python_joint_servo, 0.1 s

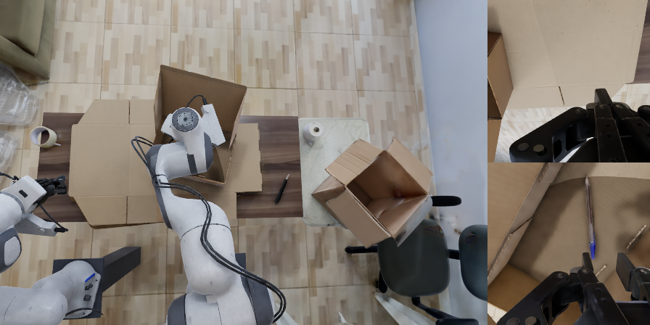R joints -16 -1 28 -127 2 128 -99, 516 -193 233, 2 1 -100, -95 -32 -2, 31. L joints -9 -51 -3 -164 -6 140 -2, 384 227 326, 43 -11 -89, 13 99 -6, 0. Camera 293 -276 1250, 15 -10 -98, -2 -99 10
right.servo_j([-0.277, -0.024, 0.494, -2.218, 0.031, 2.231, -1.726])
right.gripper.move(0.031)
left.servo_j([-0.153, -0.884, -0.047, -2.867, -0.106, 2.449, -0.033])
left.gripper.move(0.000)

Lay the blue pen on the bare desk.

right.servo_j([-0.269, -0.012, 0.501, -2.228, 0.025, 2.232, -1.776])
